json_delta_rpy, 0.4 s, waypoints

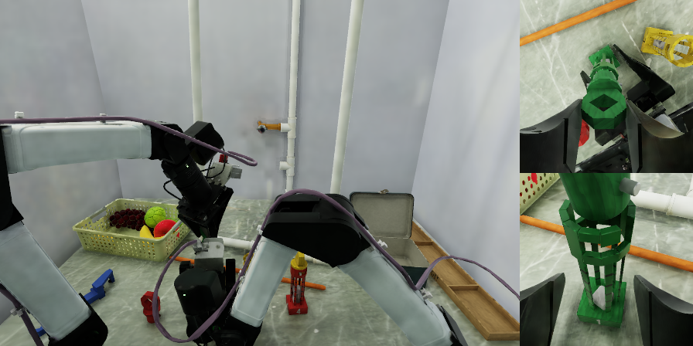R 237 123 43, 99 12 -5, 11 -99 -1, 64. L 227 124 174, 39 -28 -88, -55 -84 2, 38. Camera -321 -11 520, 94 3 -35, 3 -100 0

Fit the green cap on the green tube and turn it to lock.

{"right": {"position": {"x": -0.2, "y": 0.0, "z": 0.3}}, "left": {"position": {"x": 1.8, "y": -1.9, "z": -7.5}, "rotation": {"roll": 0.9, "pitch": 1.5, "yaw": -0.6}, "grip": 0.00}}
